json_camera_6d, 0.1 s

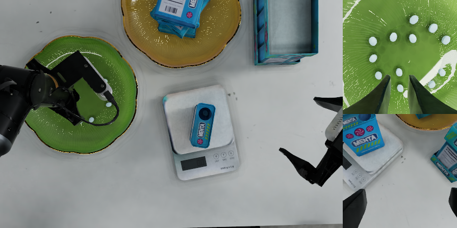R 229 23 642, -52 -34 78, 56 -83 0, 99. L -209 -41 758, 6 0 100, 62 78 -4, 19. Camera 805, -2 0 -100
{"right": {"position": [0.229, 0.023, 0.642], "rotation": [-0.650, -0.439, -0.620, 0.558, -0.830, 0.002], "gripper": 0.099}, "left": {"position": [-0.209, -0.041, 0.758], "rotation": [0.779, -0.625, -0.044, 0.624, 0.780, -0.035], "gripper": 0.019}}

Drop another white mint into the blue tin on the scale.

{"right": {"position": [0.229, 0.023, 0.642], "rotation": [-0.650, -0.438, -0.621, 0.558, -0.830, 0.001], "gripper": 0.100}, "left": {"position": [-0.213, -0.041, 0.762], "rotation": [0.782, -0.623, -0.039, 0.622, 0.783, -0.034], "gripper": 0.020}}
